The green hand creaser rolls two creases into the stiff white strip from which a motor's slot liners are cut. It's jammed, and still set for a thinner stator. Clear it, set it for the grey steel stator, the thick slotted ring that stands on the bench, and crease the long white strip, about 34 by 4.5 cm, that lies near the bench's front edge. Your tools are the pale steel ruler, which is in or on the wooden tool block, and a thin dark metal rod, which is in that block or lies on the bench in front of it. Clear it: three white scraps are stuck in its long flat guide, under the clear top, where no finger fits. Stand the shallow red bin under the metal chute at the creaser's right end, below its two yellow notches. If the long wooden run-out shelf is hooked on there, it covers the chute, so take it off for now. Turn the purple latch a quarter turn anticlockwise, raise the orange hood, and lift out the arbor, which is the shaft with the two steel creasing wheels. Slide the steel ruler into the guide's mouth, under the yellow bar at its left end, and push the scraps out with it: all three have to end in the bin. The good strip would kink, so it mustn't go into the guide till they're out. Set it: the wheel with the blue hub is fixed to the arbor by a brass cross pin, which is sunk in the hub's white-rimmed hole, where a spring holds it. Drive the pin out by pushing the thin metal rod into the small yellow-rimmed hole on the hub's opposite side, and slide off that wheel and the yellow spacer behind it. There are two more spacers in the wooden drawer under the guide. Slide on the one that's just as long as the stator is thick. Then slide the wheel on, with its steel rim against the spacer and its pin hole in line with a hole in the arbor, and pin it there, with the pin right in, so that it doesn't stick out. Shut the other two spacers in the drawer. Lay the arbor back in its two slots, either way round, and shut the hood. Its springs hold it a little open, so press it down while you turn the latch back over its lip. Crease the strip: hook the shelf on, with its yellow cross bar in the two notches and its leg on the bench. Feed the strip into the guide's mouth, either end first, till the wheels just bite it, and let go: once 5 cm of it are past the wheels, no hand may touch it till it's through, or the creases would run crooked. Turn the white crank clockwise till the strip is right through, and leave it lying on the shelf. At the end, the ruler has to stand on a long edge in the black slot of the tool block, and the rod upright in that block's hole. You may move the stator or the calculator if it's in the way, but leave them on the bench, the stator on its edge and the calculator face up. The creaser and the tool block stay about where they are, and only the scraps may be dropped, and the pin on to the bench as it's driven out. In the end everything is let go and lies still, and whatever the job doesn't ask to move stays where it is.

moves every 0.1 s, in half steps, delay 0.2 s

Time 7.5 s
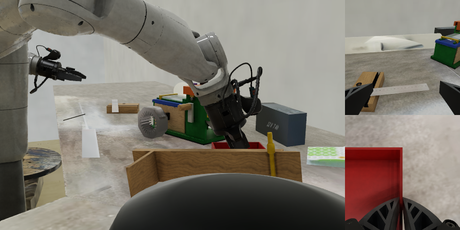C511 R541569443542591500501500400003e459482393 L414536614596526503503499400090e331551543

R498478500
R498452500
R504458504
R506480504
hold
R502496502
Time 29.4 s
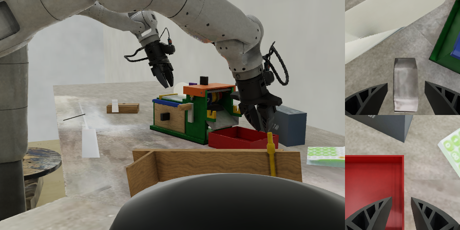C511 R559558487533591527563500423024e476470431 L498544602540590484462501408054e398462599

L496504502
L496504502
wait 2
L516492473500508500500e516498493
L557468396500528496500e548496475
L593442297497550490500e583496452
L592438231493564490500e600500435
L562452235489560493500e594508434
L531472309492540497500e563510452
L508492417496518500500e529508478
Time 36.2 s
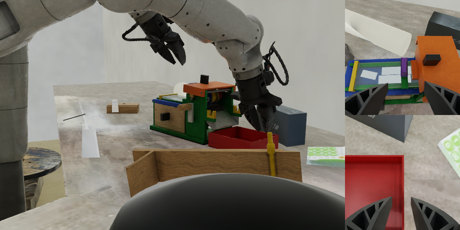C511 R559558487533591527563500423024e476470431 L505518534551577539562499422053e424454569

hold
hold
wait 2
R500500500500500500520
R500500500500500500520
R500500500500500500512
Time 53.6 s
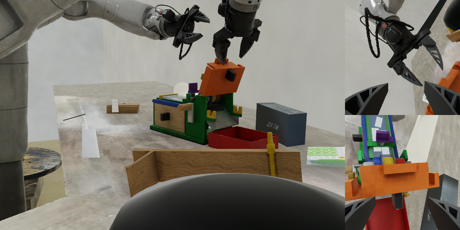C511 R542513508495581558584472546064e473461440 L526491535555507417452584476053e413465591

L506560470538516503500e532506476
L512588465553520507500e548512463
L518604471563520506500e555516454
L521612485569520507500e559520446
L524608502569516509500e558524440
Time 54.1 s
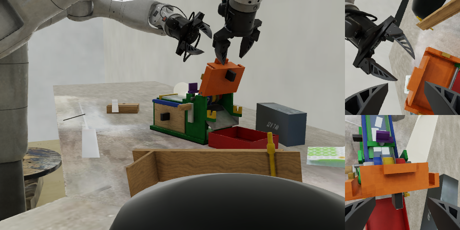C511 R542513508495581558584472546064e473461440 L527506530545536418449585509053e419466586

L525598518567510510500e554526438
L524580528559506510500e546526441
L520560529549502509500e538524445
L516542525537500508500e527520458
L507524512520500505500e516514473
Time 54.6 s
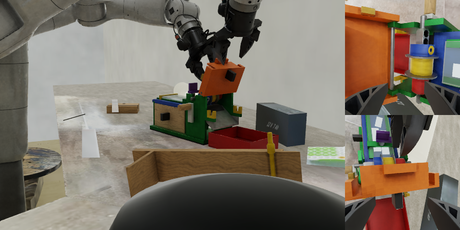C511 R542513508495581558584472546064e473461440 L532531536532581450445559560053e431472573

L504510502506500502500e505506490
hold
hold
hold
hold
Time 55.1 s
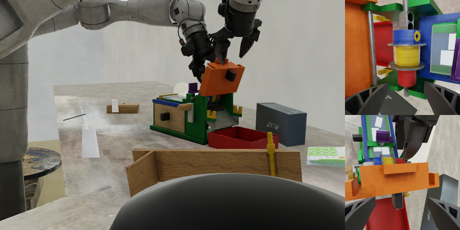C511 R542513508495581558584472546064e473461440 L534535538530587461444549567053e435474567

L502512496502500502485
L503522492502500502485
L503528488500500502491
L507528491
L509528491
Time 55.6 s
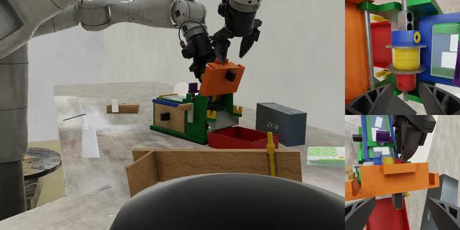C511 R542513508495581558584472546064e473461440 L534538537529588462443548567039e436476566

L509528487
L507524487
L504514494500500500470
L500504498500500500470
L500500502500500500483
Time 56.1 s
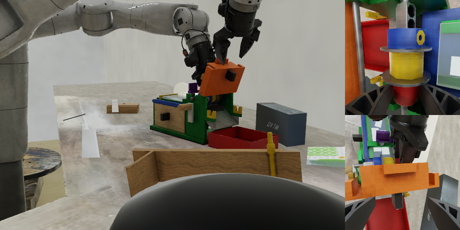C511 R542513508495581558584472546064e473461440 L536544535529588462443548567033e438479563

L500500502500500500484
L500500502500500500484
L500500502500500500484
L500480502
L500462502
L497444510
L493436516
L489432517e483454515
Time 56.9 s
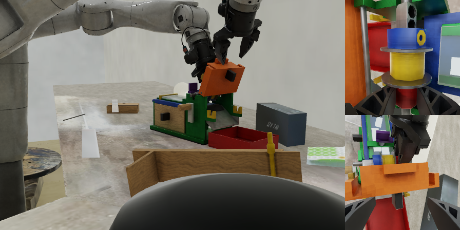C511 R542513508495581558584472546064e473461440 L536540535528588462443547567026e438478562

L489434517e483456515
L495458516
L500482506
L502494498
L502494498
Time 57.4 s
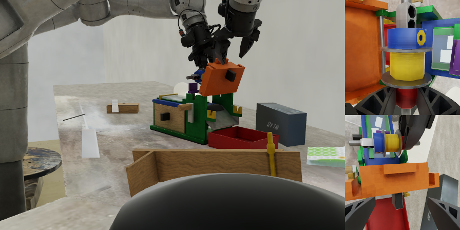C511 R542513508495581558584472546064e473461440 L533529538528588462443547567026e435471565

L502494498
L500496498
L502494498
L502494500
L502494500
L502494498
L502494500
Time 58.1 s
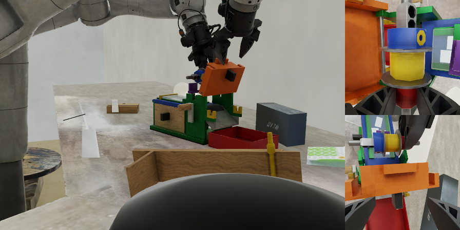C511 R542513508495581558584472546064e473461440 L533529538528588462443547567026e435471565

L502494500
L502494500
L502494500
L502494498
L502494498
L504494500
L504494500
L502494500
L500496498
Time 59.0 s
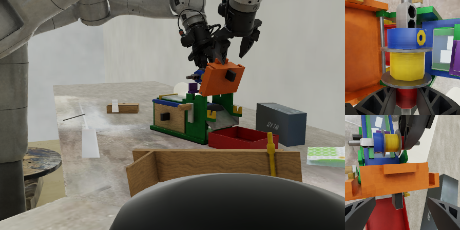C511 R542513508495581558584472546064e473461440 L533528538528588462443547567026e435471565

L500496498
L502496498
L502494498
L502494498
L502494500
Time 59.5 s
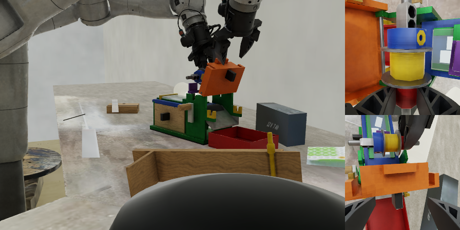C511 R542513508495581558584472546064e473460440 L533529538528588462443547567026e435471565

L504494500
L504494500
L502496498
L500496498
L500496498
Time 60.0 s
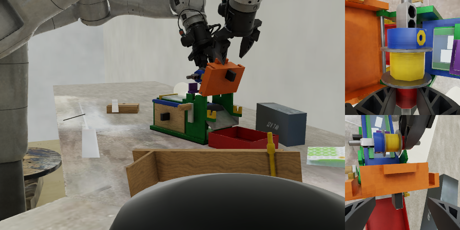C511 R542513508495581558584472546064e473460440 L533528538528588462443547567026e435471565

L502494500
L502494500
L502494500
L502494498
L502494500
L502494500
L500494496500498500490e496492500
L493490486502492504490e494480500
L480488475507484508490e488464497
L466488470509480513490e484452495
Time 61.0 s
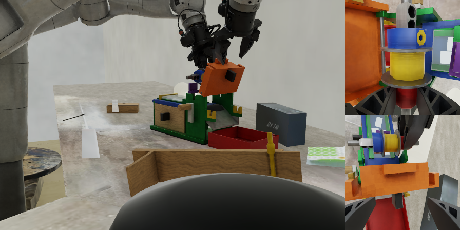C511 R542513508495581558584472546064e473460440 L533529538528588463441546566026e434470565

L452492477511476517490e479446491
L443496486515472519490e477446491
L437502490515474519490e477450491
L446500496511478515490e479460491
L464500502509486509490e486474495
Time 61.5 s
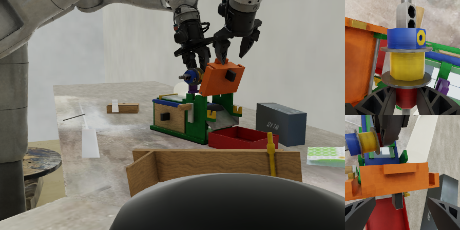C511 R542513508495581558584472546064e473460440 L522529532521595477421530554026e431460563

L486496503504496504490e494488496
L498496502
L502496502
L502496500
hold
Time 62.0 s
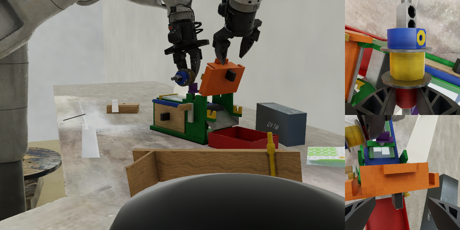C511 R542513508495581558584472546064e473460440 L515530533516597483416522549026e428455562

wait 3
L498498496500496500490e498496500
L489498491498490502490e494492498
L479498479496484506490e492486497
L468498476497476508490e488480495
L456500473499470512490e485476493
L444502472499466516490e483472491
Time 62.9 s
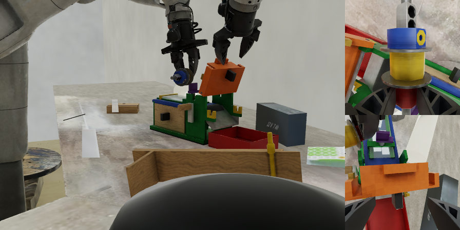C511 R542513508495581558584472546064e473460440 L512529530515597482411521540026e427453562

L434504472501462520490e481470491
L424506475503460522490e479470489
L416506478506460524490e477470489
L415506486510460523490e477470489
L413506490510462523490e477472489
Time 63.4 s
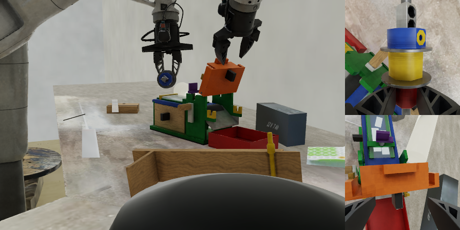C511 R542513508495581558584472546064e473460440 L496531523503599486400504506026e423446560

L417504493509466521490e479476491
L432502499509472519490e483480491
L448502499509480513490e487486493
L468502500507488508490e492492497
L486500499e496496498
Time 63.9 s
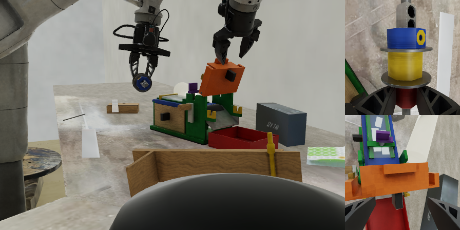C511 R542513508495581558584472546064e473460440 L476532521487599492405485474026e418440558

hold
hold
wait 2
R500502496e499500492
R495508486504502502500e499500478
R486518473509504507500e495500456
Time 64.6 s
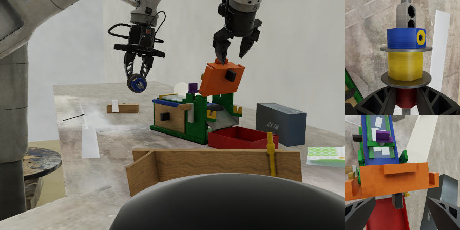C511 R542513508495581558584472546064e473461439 L473532521485599493406484471026e417439557

R477526459509504511500e492504438
R467532454513504511500e487508423
R453530459517506513500e480510411
R439528462519504515500e474516406
R430526471521502513500e470524404
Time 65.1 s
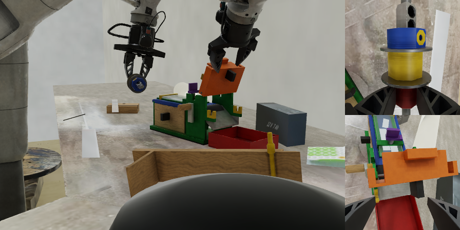C511 R537519500491575565588475541064e471462426 L473532521485599493406484470026e417439557

R423516483523500511500e464530406
R415506494525500510500e460536412
R416498502525498508500e459538421
R422492507522498507500e462536434
R433488511520498503500e466532448
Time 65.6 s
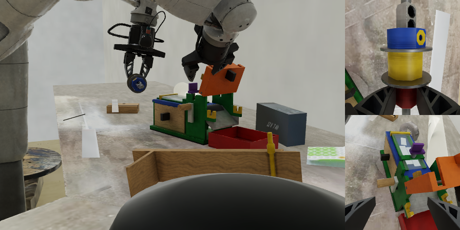C511 R519524495485561578591476535064e463468404 L473532521485599493406484470026e417439557

R447488510516498501500e473526462
R466492504510498501500e484518477
R488498501e493508490
hold
hold
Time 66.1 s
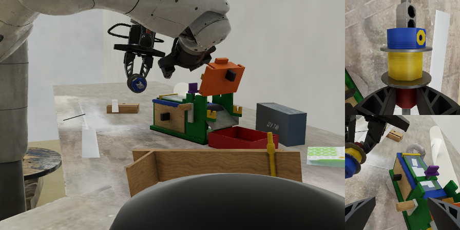C511 R506522497483549585591474533064e457475393 L473532521485599493406484470026e417439557

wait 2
R494506496e495506492
R479522489502500496500e480524477
R457540485503502492500e463546456
R435546488509502487500e444568444
R418540499515502483500e430584443
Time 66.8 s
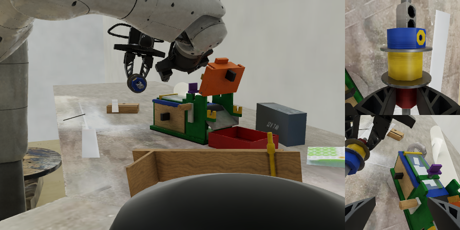C511 R503525496485549586590471533064e454479390 L473532521485599493406484470026e417439557

R411522512519500479500e422592449
R412500526522500474500e421592461
R422482529524502474500e426584475
R434472530523502480500e439570486
R459478519515502489500e462542495
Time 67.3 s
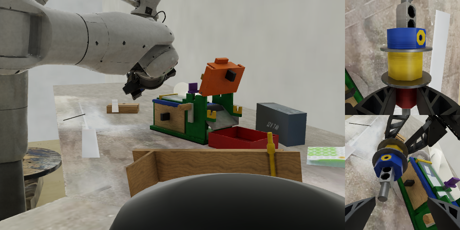C511 R484532498495539592582449526064e438498378 L473532521485599493406484470026e417439557

R483488509506500496500e486516499
R494498502
hold
hold
hold
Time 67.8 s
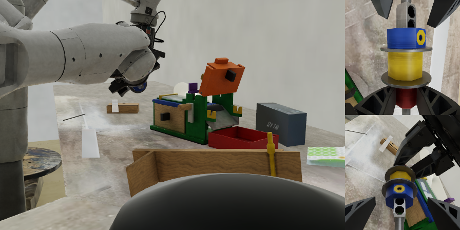C511 R477528501499532595578441521064e430506377 L473532521485599493406484470026e417439557

R498502506500500500489
R499504510500500500489
R497504512500500500493
R497504512
R499504510
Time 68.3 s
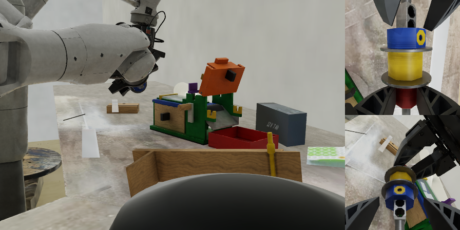C511 R477529502499531595578441520055e431505377 L473532521485599493406484470026e417439557

R499504508
R499504508
R499504508
R499502508
R498502506
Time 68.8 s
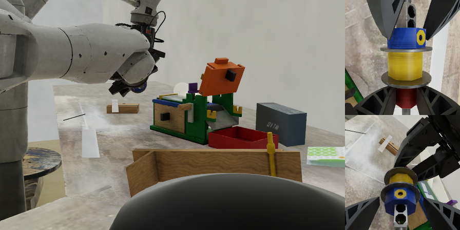C511 R477530504499531595578441520054e434503377 L473532521485599493406484470026e417439557

R498502506
R498502506
R498502506
R498502506
R498502506
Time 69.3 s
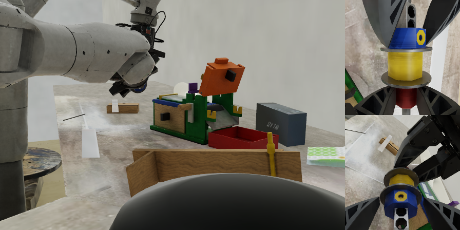C511 R477530506499532595578441520054e436500378 L473532521485599493406484470026e417439557

R498502506
R498502506
R498504506
R498502504500498500468
R498502502500498500468
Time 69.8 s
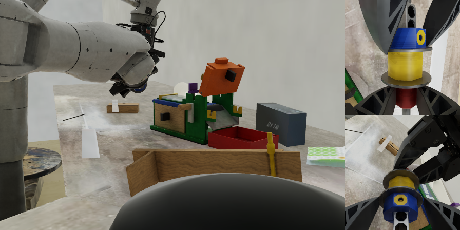C511 R477531507499531595578441520054e437498378 L473532521485599493406484470026e417439557

R500502500500500500480
R500502500500500502486
R500502500500500502486
R500502500500500500487
hold
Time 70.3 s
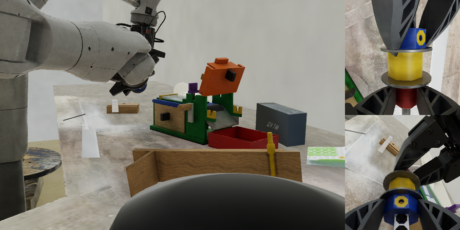C511 R477531508498531595578441521036e438498379 L473532521485599493406484470026e417439557

hold
hold
hold
L500500500500500502520
L500500500500500502520
L502502502500500500515
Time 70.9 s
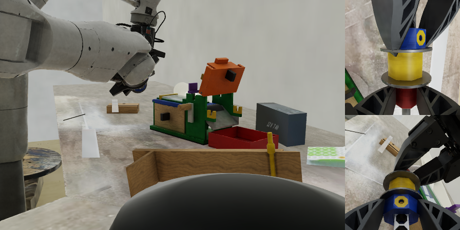C511 R477531508498531595578441521036e438497379 L473532520485599493406483470028e417439557

L500504502
L500504502
hold
hold
L506464504
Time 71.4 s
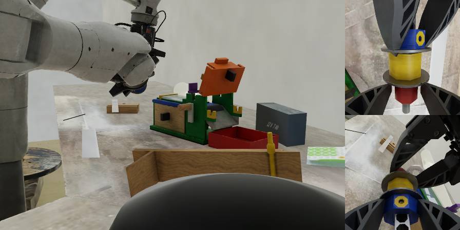C511 R477531508498531595578441521036e438497379 L473532520485599493406483470044e417439557

L513424507
L516440507
L510480503
hold
hold
L507500522502500498500e497500508
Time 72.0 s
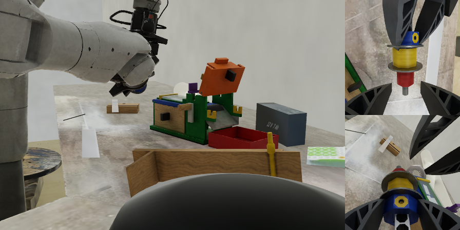C511 R477531508498531595578441521036e438497379 L475523521485599493406483470044e415437556

L525502578505500490500e488498529
L542506654509498481500e474500556
L541514724514498477500e459502581
L518524767517498479500e444510598
L479542788515500483500e433520607
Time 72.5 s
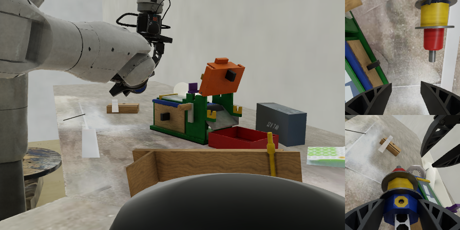C511 R477531508498531595578441521036e438497379 L481524543494600499404494472044e411437563

L437566783509502489500e421530610
L393590754504504496500e415540604
L364610708498506502500e414548592
L352618650490506507500e421552577
L358614596487508509500e432550561
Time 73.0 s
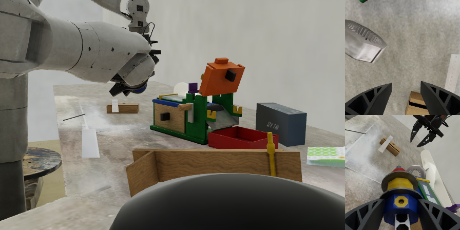C511 R477531508498531595578441521036e438497379 L469539611505599509403507478044e394444587

L385592552486506507500e445542542
L429558521490504503500e466526524
L472522506e485510509
L496504500
hold
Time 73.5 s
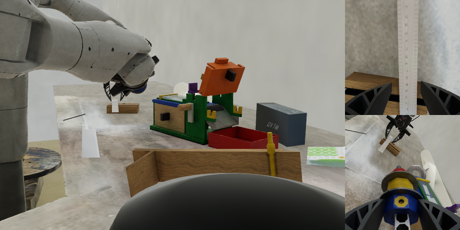C511 R477531508498531595578441521036e438497379 L442561629501600500401501484044e381453600

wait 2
L500512500
L500524498
L498530498
L498530498
L496528498498498502500
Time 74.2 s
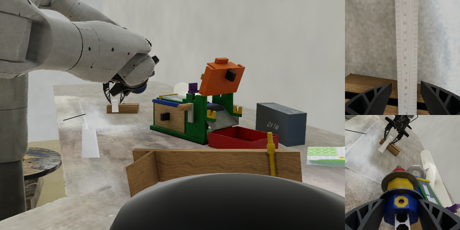C511 R477531508498531595578441521036e438497379 L442564629501600500401501484044e381454600

L498516500500498500466
L500506500500498500466
L500500500500500500479
L500500500500500500487
L500500500500500500487
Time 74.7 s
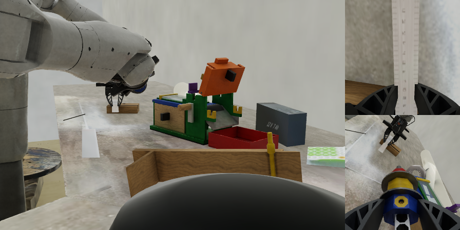C511 R477531508498531595578441521036e438497379 L441569629501600500401501483025e382456601

L500500500500500500487
L500460500
L500420500
L521416489504484496490
L536436474505468492490
L540448461504466494490
L540446461502466496490
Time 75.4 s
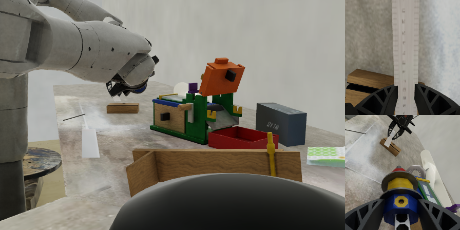C511 R477531508498531595578441521036e438497379 L443557627502600501403502474025e379451598

L541444459500466498490
L541446459500466498490
L527466478500480498490
L510486493
hold
